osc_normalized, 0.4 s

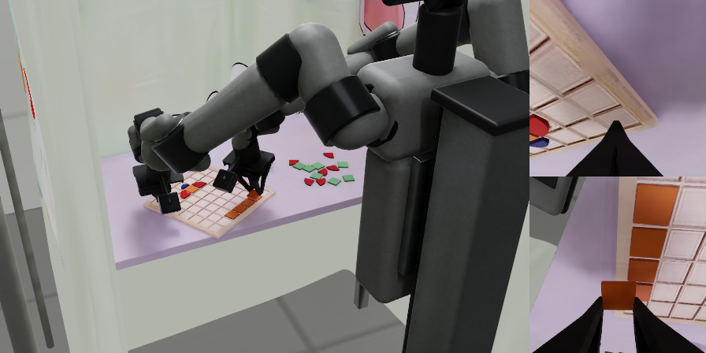R 420 79 50, 2 -20 -98, 88 47 -8, 24. L 539 274 18, 36 -3 -93, 9 100 0, 0. Camera -724 656 867, 76 -40 -52, -46 -89 0

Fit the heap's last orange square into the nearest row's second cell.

[-0.103, 0.263, -0.029, -0.047, -0.013, -0.032, 0.59, -0.005, 0.008, 0.000, 0.000, 0.000, 0.000, 1.00]
